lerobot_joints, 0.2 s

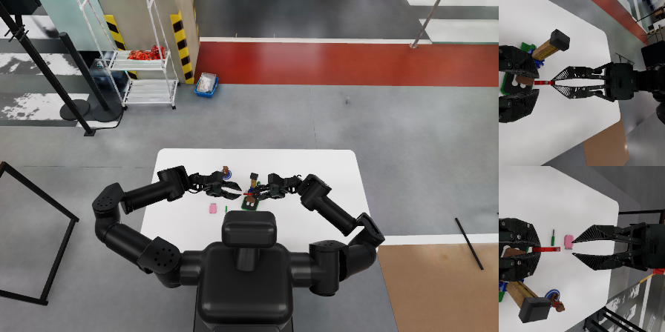R joints -35 -49 46 -115 -20 30 49, 422 -24 180, 10 77 -62, 99 0 15, 7. L joints -86 63 -104 -115 49 10 -30, 416 44 210, 10 -79 -60, -98 0 -17, 18. Camera -189 -4 1384, 54 0 -84, 1 -100 1
{"right_j1.pos": -34.7, "right_j2.pos": -48.6, "right_j3.pos": 45.7, "right_j4.pos": -115.4, "right_j5.pos": -19.6, "right_j6.pos": 30.2, "right_j7.pos": 49.2, "right_grip.pos": 8, "left_j1.pos": -86.1, "left_j2.pos": 62.6, "left_j3.pos": -104.4, "left_j4.pos": -115.1, "left_j5.pos": 48.5, "left_j6.pos": 9.7, "left_j7.pos": -29.6, "left_grip.pos": 19}

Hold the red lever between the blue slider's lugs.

{"right_j1.pos": -36.1, "right_j2.pos": -48.8, "right_j3.pos": 46.5, "right_j4.pos": -115.1, "right_j5.pos": -18.7, "right_j6.pos": 34.6, "right_j7.pos": 49.4, "right_grip.pos": 0, "left_j1.pos": -86.4, "left_j2.pos": 60.7, "left_j3.pos": -104.8, "left_j4.pos": -111.5, "left_j5.pos": 44.8, "left_j6.pos": 7.3, "left_j7.pos": -34.3, "left_grip.pos": 21}
